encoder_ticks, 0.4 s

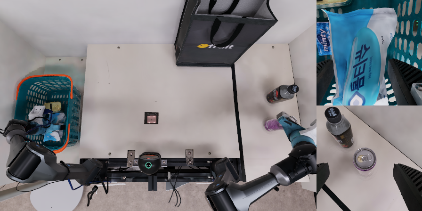R joints -63 59 -58 12 55 -18, 171 -517 374, 44 -47 -76, -74 -68 0, 93. L joints 56 104 -57 -12 47 66, 196 525 127, 12 -7 -99, -1 -100 7, 77. Camera 103 1 1095, 21 0 -98, -1 -100 0
1327,2715,1391,2189,2679,1846,93,2690,3235,1395,1908,2588,2802,77

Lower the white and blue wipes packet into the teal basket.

1327,2715,1391,2189,2679,1846,94,2707,3344,1449,1851,2421,2888,36
